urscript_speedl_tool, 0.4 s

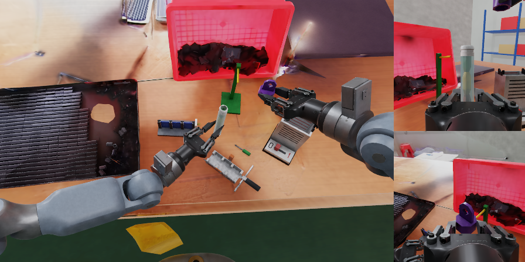R 182 567 378, -50 53 68, 84 11 54, 37. L 75 744 376, 70 9 71, 71 -3 -70, 25. Camera 901, 1 90 43, 100 -1 0

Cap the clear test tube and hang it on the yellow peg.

speedl(in_tool([-0.026, -0.046, 0.092, 0.14, -0.03, -0.04]), a=5) # right
rq_move(255) # right
speedl(in_tool([0.000, 0.000, 0.000, 0.00, 0.00, 0.00]), a=5) # left
rq_move(255) # left
